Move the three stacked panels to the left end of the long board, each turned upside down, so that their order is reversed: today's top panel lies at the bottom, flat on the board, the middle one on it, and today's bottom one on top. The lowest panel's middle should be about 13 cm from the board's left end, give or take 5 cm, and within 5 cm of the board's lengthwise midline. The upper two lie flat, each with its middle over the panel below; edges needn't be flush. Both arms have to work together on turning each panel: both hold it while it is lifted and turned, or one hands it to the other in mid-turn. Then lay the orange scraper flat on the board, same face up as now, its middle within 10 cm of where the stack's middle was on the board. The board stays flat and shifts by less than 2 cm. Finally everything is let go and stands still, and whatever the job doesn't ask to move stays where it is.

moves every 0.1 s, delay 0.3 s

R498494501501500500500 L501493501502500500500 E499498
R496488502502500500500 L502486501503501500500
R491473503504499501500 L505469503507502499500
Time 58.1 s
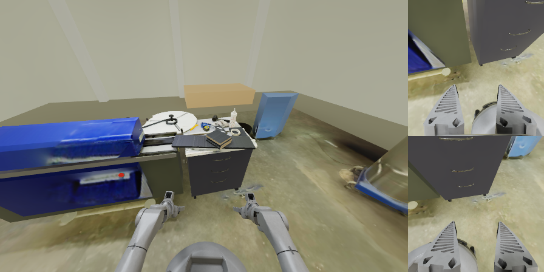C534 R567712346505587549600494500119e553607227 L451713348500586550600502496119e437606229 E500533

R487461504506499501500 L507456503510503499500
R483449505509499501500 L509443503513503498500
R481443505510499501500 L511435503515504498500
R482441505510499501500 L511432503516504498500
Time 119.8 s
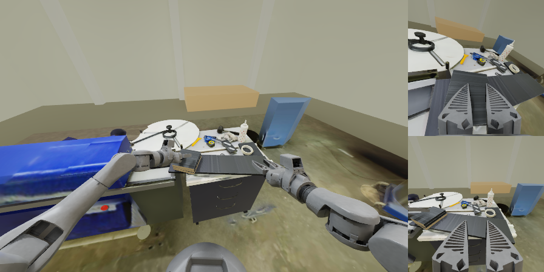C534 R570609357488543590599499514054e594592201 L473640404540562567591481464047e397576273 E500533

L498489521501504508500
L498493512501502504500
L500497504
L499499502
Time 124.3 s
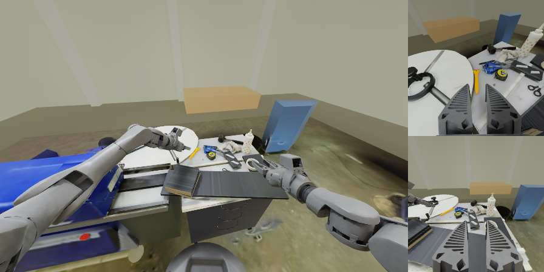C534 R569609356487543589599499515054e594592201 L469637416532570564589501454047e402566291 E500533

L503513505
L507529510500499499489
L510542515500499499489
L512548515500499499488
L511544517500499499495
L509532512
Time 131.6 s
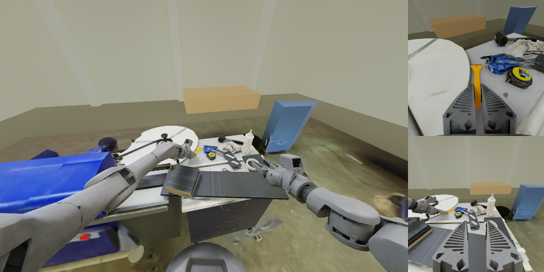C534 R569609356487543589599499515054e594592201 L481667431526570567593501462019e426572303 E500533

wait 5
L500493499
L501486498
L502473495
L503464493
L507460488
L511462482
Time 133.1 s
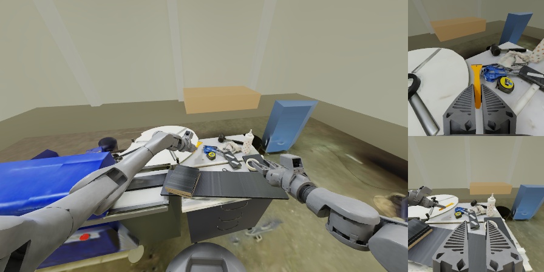C534 R569609356487543589599499515054e594592201 L486645423527569567592501462019e418575297 E500533

L547503442499504500490
L547503443499504500490
L547502443499504499490
L547501444499504499490
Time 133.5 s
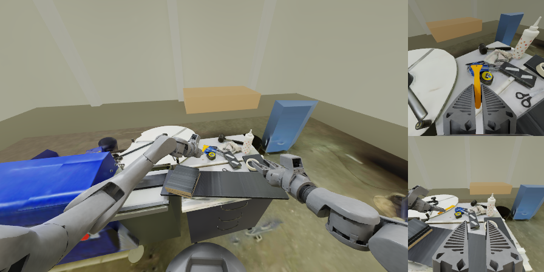C534 R569609356487543589599499515054e594592201 L501644403529569566591502458019e420584289 E500533

L546501444499504499490
L547501443499504499490
L547500443499504499490
L547499443499504499490e523517481
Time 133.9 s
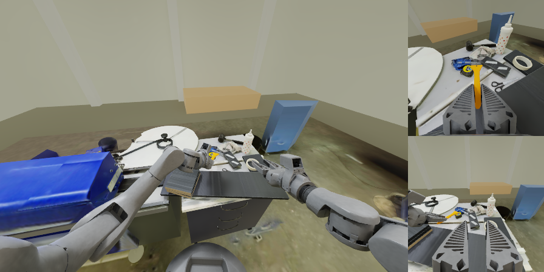C534 R569609356487543589599499515054e594592201 L516644384532569565589502455019e426593281 E500533

L540500452499504499490e520513484
L532500462
L519510476
L512519486
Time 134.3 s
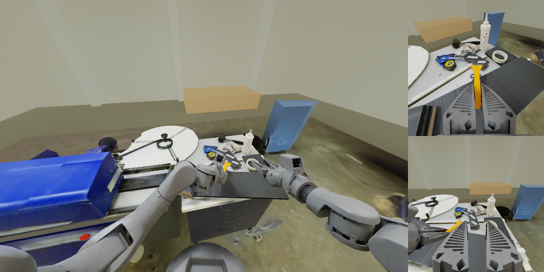C534 R569609356487543589599499515054e594592201 L533644363535570562587501450019e433600273 E500533

L503521496
L500520498
L498512499
L498505499
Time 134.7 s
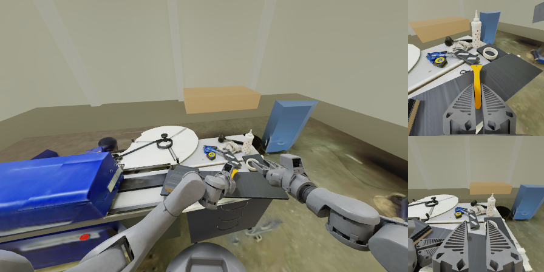C534 R569609356487543589599499515054e594592201 L538650357536569562586501449019e435602270 E500533

hold
hold
hold
L501502500
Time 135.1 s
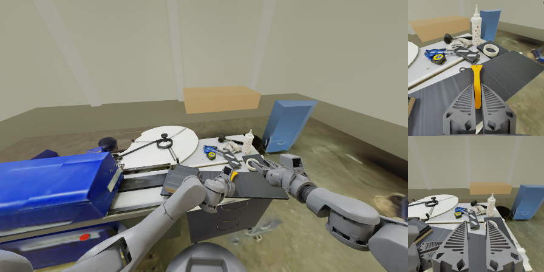C534 R569609356487543589599499515054e594592201 L538653357536570562586501450019e434601270 E500533

L501504500
L500507500
L499508500
L499507500
L499507500
L500504500500501500522e504503495
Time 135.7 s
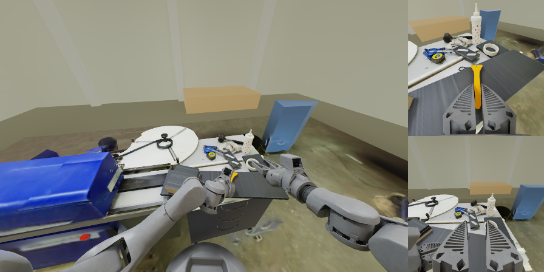C534 R569609356487543589599499515054e594592201 L538655357536570562586501449019e434602269 E500533

L500501500500501500522e505503494
L501501497499500500520
L501500498
L499494500
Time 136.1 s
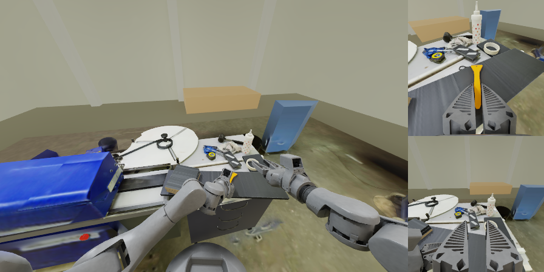C534 R569609356487543589599499515054e594592201 L538657357536569562586501449036e434602268 E500533

L499489500
L501479497
L500472495501501499500
L496465487505501497511
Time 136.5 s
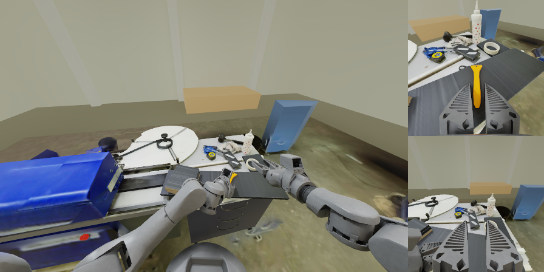C534 R569609356487543589599499515054e594592201 L538655357536570562586501449039e434603267 E500533

L490462479508500496511
L487466477508500495514
L488469478508500495509
L491479483506500497507e486501474
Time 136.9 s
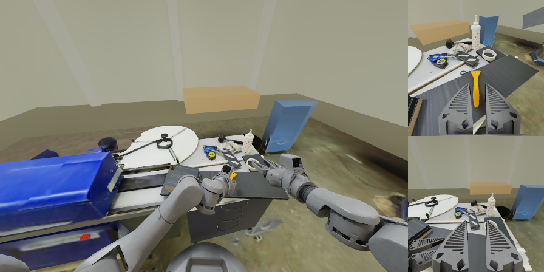C534 R569609356487543589599499515054e594592201 L536641353538564566586501449049e432603263 E500533

L495487487503500498500e494502479
L498495492
L499499497
hold
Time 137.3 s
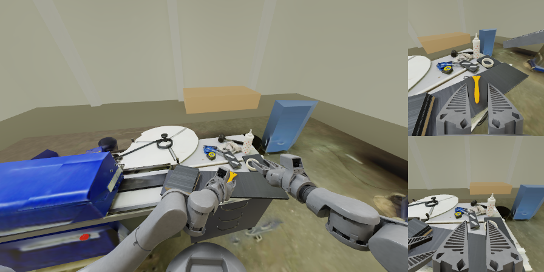C534 R569609356487543589599499515054e594592201 L532632347542556571586501449059e425603255 E500533

hold
hold
hold
hold
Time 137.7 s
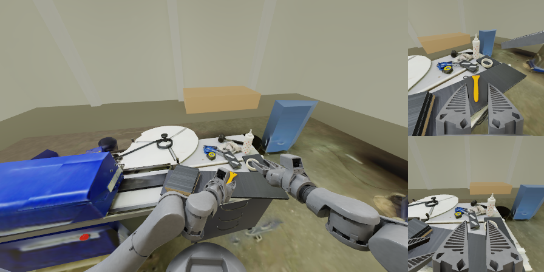C534 R569609356487543589599499515054e594592201 L532631346542556571586501449059e425603253 E500533

hold
hold
hold
hold
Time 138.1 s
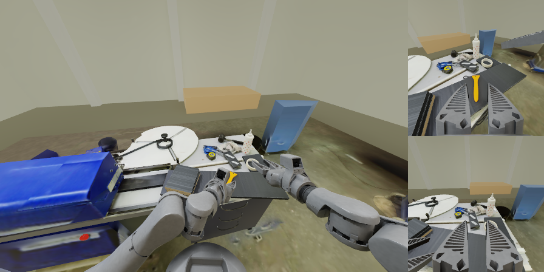C534 R569609356487543589599499515054e594592201 L532631346542556571586501449059e425603253 E500533

hold
hold
hold
hold
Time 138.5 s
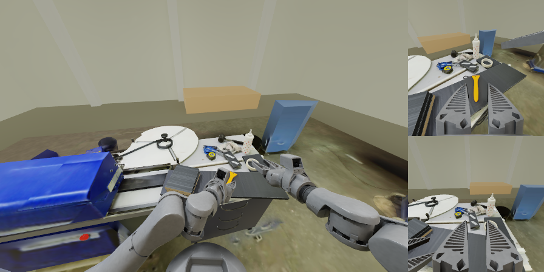C534 R569609356487543589599499515054e594592201 L532631346542556571586501449059e425603253 E500533

hold
hold
hold
hold
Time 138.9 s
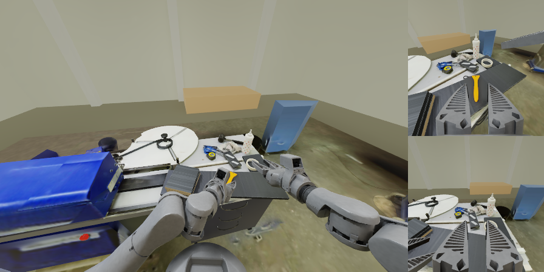C534 R569609356487543589599499515054e594592201 L532631346542556571586501449059e425603253 E500533

done
